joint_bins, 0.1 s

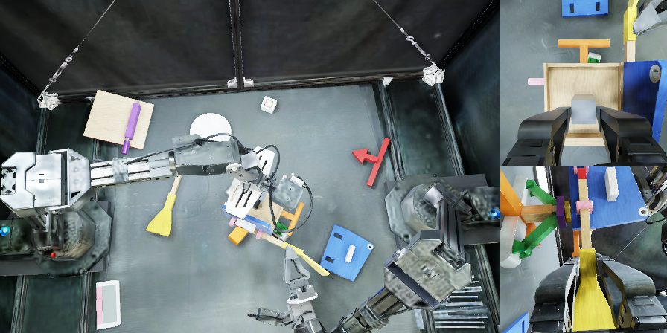R joints 42 39 6 -70 112 51, -86 -89 142, 97 24 2, -1 -2 100, 20. L joints 7 19 -16 -8 73 36, 36 -27 186, -13 -23 -96, -87 49 0, 28. Camera -160 -4 981, 32 -1 -95, -7 -100 -1

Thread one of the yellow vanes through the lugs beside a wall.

127 128 127 127 127 127 0 128 128 128 128 128 128 0
